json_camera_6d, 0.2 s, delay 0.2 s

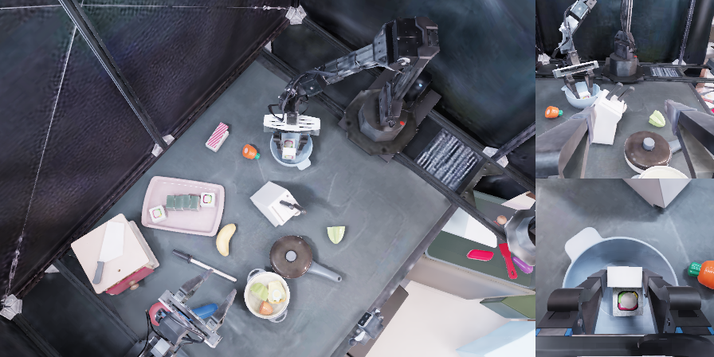R 61 -77 1332, -2 67 75, -100 -8 4, 36. L -101 223 998, 64 -74 22, 77 58 -27, 59. Camera 1301, -1 -28 -96
{"right": {"position": [0.061, -0.077, 1.332], "rotation": [-0.087, 0.742, -0.665, -0.996, -0.080, 0.041], "gripper": 0.036}, "left": {"position": [-0.101, 0.223, 0.998], "rotation": [-0.074, -0.338, -0.938, 0.766, 0.584, -0.271], "gripper": 0.059}}

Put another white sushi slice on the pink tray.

{"right": {"position": [0.056, -0.090, 1.284], "rotation": [-0.077, 0.742, -0.666, -0.996, -0.085, 0.020], "gripper": 0.018}, "left": {"position": [-0.101, 0.223, 0.998], "rotation": [-0.076, -0.337, -0.938, 0.766, 0.583, -0.271], "gripper": 0.059}}
